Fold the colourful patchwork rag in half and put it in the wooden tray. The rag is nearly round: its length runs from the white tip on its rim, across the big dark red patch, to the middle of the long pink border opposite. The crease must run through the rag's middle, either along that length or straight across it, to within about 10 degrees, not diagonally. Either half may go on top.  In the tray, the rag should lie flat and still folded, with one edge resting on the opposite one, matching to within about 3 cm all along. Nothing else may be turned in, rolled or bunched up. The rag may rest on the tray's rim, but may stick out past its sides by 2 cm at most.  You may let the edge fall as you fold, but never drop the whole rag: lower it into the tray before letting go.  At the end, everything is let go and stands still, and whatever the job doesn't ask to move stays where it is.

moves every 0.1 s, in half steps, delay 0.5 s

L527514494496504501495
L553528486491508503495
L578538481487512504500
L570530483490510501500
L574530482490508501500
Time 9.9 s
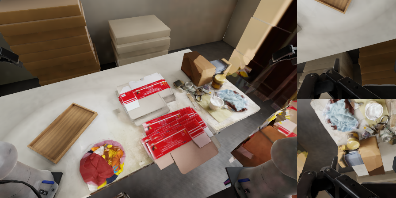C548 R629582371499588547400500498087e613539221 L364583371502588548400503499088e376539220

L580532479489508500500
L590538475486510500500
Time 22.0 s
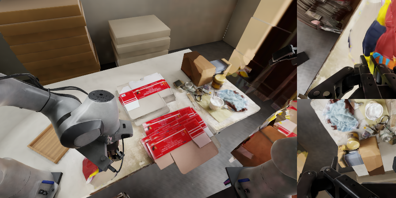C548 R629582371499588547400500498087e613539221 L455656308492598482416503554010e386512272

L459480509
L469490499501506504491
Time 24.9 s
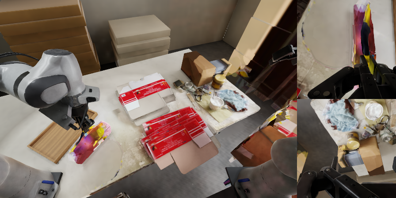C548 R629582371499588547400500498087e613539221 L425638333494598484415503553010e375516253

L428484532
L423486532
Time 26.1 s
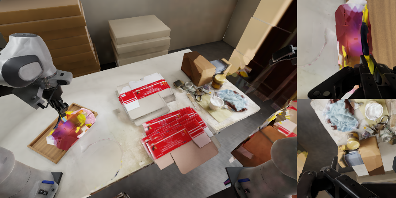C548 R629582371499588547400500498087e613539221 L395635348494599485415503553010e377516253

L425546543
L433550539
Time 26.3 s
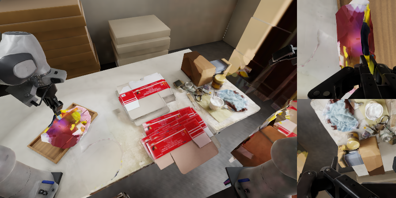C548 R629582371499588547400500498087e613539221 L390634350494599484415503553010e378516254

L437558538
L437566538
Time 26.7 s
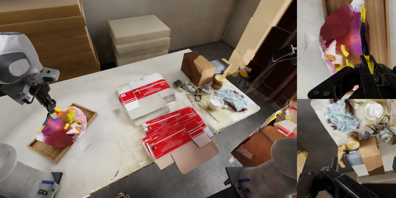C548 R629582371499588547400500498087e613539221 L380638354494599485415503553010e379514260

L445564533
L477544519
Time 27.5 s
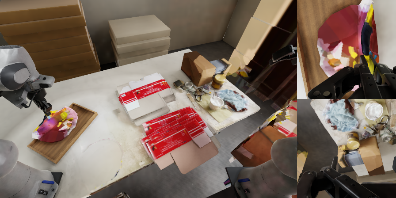C548 R629582371499588547400500498087e613539221 L367653361494598483415504553010e377511281

L559528469
L562540466
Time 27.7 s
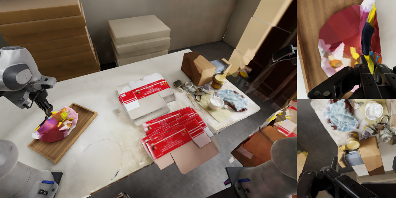C548 R629582371499588547400500498087e613539221 L371654360494598483416504554010e378511281

L562546469
L553544474
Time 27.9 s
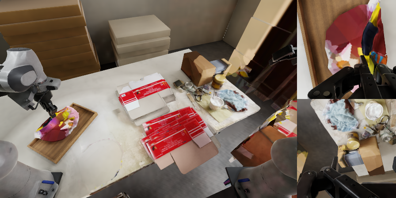C548 R629582371499588547400500498087e613539221 L375654358493598482416504555010e378511281

L550548477
L543546481
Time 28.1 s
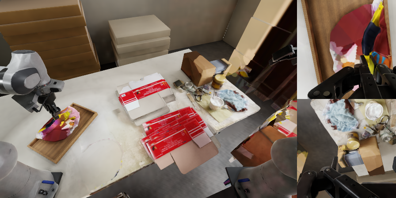C548 R629582371499588547400500498087e613539221 L379656356493598483416504555009e379511281

L539544483
L533538485
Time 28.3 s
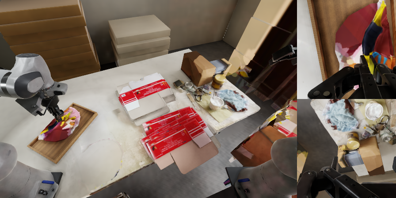C548 R629582371499588547400500498087e613539221 L382659354493598483416503555009e379511282

L527534488
L523530489
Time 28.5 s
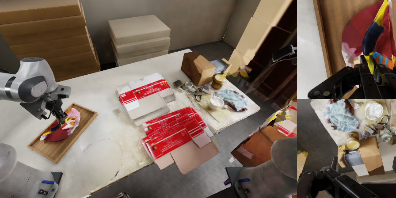C548 R629582371499588547400500498087e613539221 L385662353493598484416503555009e380511284

L521526491
L521524491
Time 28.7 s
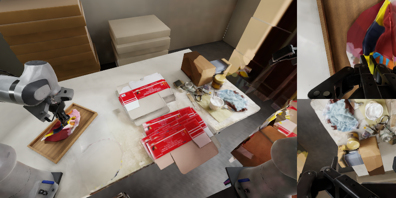C548 R629582371499588547400500498087e613539221 L388665352493598484416503555009e380511287

L521524491
L520524489
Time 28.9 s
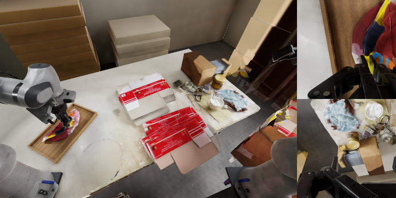C548 R629582371499588547400500498087e613539221 L389667351493598483416503555009e381511290

L519522491
L516516490
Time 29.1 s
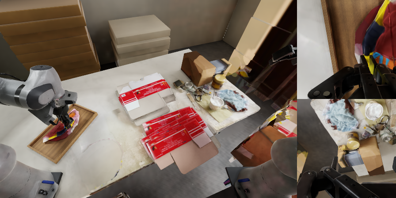C548 R629582371499588547400500498087e613539221 L390669351493598483416503555009e381512292

L514512492
L512508492
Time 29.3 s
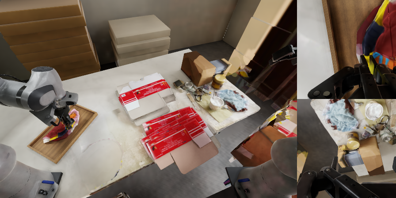C548 R629582371499588547400500498087e613539221 L390670351493598483416504554009e381512294

L512506492
L512506492
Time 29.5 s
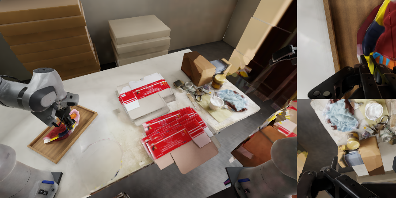C548 R629582371499588547400500498087e613539221 L391671351494598483416504554009e381512295

L512506492
L509506492
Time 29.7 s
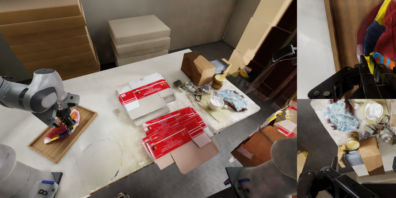C548 R629582371499588547400500498087e613539221 L391672350494598483416504554009e381512296

L504506493
L500504494
L497502497
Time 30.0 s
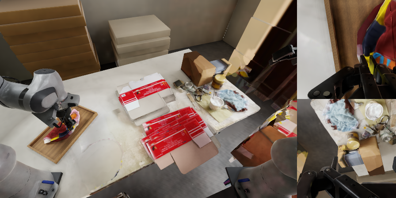C548 R629582371499588547400500498087e613539221 L392672350494598484416503554009e382512296

L496502498
L496500498
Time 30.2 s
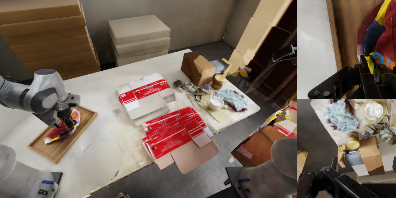C548 R629582371499588547400500498087e613539221 L393672350493599484416503554009e382512296

L496500498
L496500498
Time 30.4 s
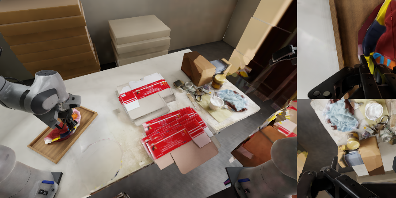C548 R629582371499588547400500498087e613539221 L393673350493599485416503554009e382512296

hold
hold
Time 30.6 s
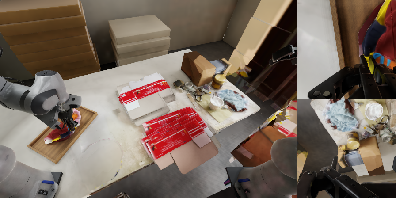C548 R629582371499588547400500498087e613539221 L393673350493599485416503554009e382512296

hold
hold
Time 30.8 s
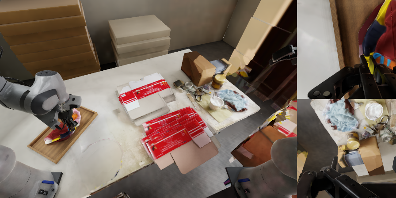C548 R629582371499588547400500498087e613539221 L393673349493599485416503554009e382512296

hold
L499500501500500500517
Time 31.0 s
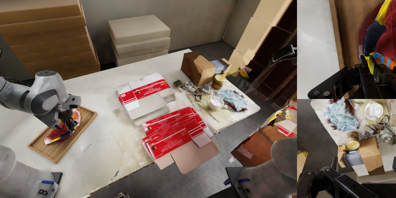C548 R629582371499588547400500498087e613539221 L393673349493599484416503554009e382512297

L499500501500500500517
L500500503500500500517
L500498503500500500509
hold
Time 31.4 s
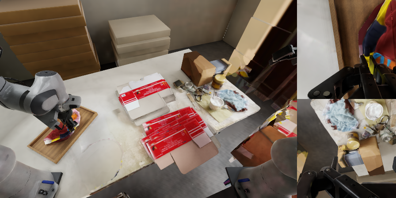C548 R629582371499588547400500498087e613539221 L393673349493599484416503554009e382512297

hold
hold
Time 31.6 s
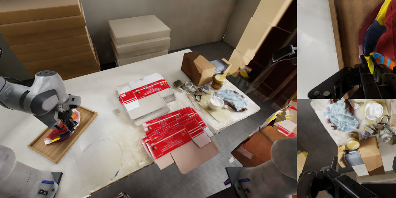C548 R629582371499588547400500498087e613539221 L393673349493599484416503554017e382512297

hold
hold
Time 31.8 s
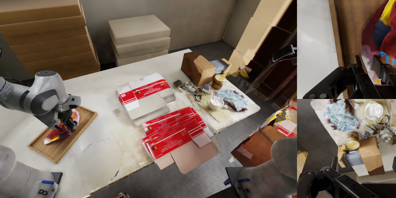C548 R629582371499588547400500498087e613539221 L393673349493599484416503554026e382512297

hold
hold
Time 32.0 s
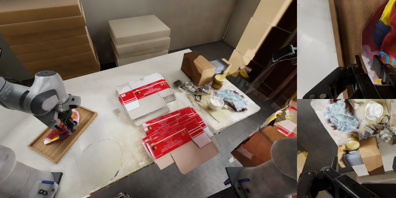C548 R629582371499588547400500498087e613539221 L393673349493599484416503554026e382512296

L500470503
L500442503
L501398501500500500509
L503362500500500500509
L506334497503502497516
L506322494504502496509
L507366490504504496508
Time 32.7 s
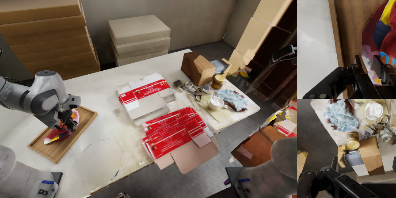C548 R629582371499588547400500498087e613539221 L392670350492598483415503553027e381512293

L509416486504504496500
L510462485503504494500
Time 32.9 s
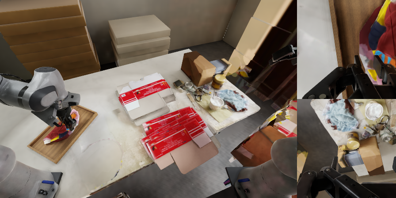C548 R629582371499588547400500498087e613539221 L392662350491598482415502553036e380511284

L512490483499502493500
L512500483497502494500
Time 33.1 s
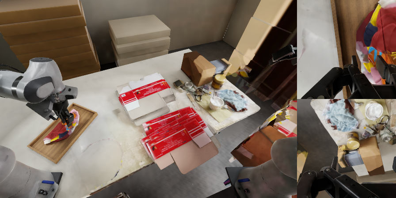C548 R629582371499588547400500498087e613539221 L392653351491598482415502553045e379512274

L512500483497502494500
L509498489
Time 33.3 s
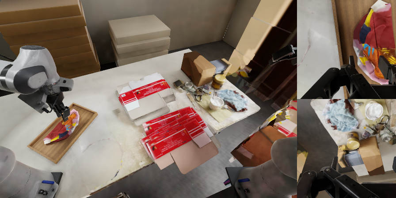C548 R629582371499588547400500498087e613539221 L391644352490598485415500553045e378513265

L506496492
L502496496
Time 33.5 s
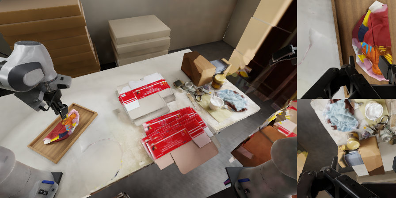C548 R629582371499588547400500498087e613539221 L392643351491598485415500553045e378513262

L500496497
hold
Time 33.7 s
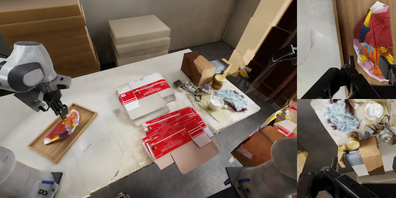C548 R629582371499588547400500498087e613539221 L392643350491598484415501553045e378513262

hold
hold
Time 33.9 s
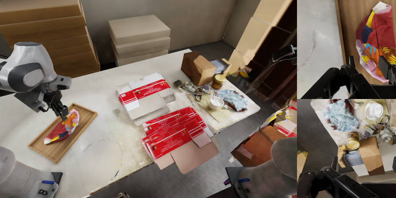C548 R629582371499588547400500498087e613539221 L393643350493598484416502554045e377514261

hold
hold
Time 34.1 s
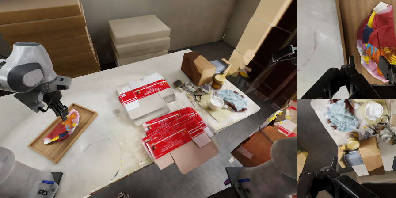C548 R629582371499588547400500498087e613539221 L393643349493598484416502554045e377514261

hold
hold
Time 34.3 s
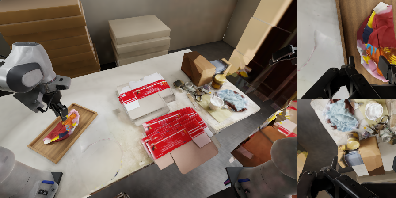C548 R629582371499588547400500498087e613539221 L393643349493599485416502554045e377514260

hold
hold
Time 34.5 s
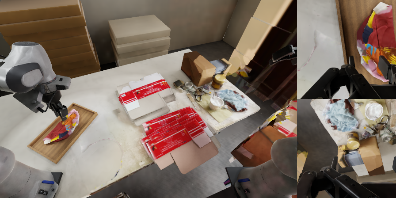C548 R629582371499588547400500498087e613539221 L393643349493599485416502554045e377514260

hold
hold
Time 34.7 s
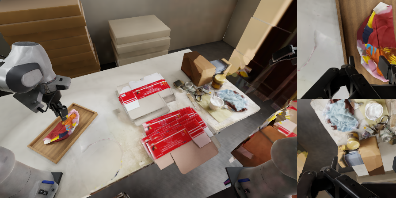C548 R629582371499588547400500498087e613539221 L393643349493599485416502554045e377514260

hold
hold
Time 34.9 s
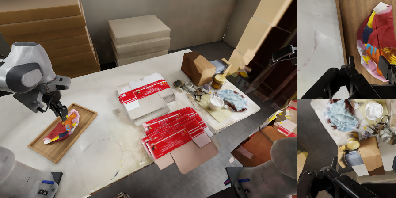C548 R629582371499588547400500498087e613539221 L393643349493599485416502554045e377514260

hold
hold
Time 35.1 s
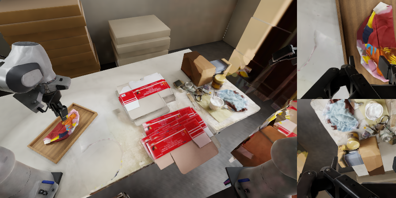C548 R629582371499588547400500498087e613539221 L393643349493599485416502554045e377514260

hold
hold
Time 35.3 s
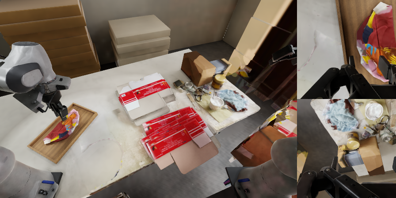C548 R629582371499588547400500498087e613539221 L393643349493599485416502554044e377514260

done
